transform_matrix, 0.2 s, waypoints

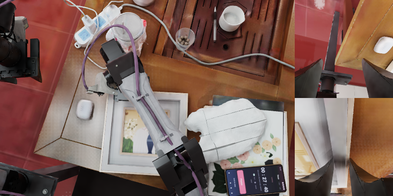R 358 1 31, 0 -4 -100, 98 19 -1, 25. L 299 322 138, 6 2 -100, 32 -95 0, 66. Camera 198 -49 833, 19 5 -98, 26 -97 0
right matrix: -0.192 0.981 -0.003 0.358 0.980 0.192 -0.045 0.001 -0.043 -0.012 -0.999 0.031; gripper: 0.025
left matrix: 0.944 0.322 0.063 0.299 0.322 -0.947 0.024 0.322 0.067 -0.002 -0.998 0.138; gripper: 0.066

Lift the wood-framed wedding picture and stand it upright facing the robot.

right matrix: -0.152 0.981 0.123 0.344 0.988 0.153 0.002 0.027 -0.017 0.121 -0.992 0.071; gripper: 0.000
left matrix: 0.945 0.319 0.074 0.299 0.318 -0.948 0.031 0.322 0.080 -0.006 -0.997 0.138
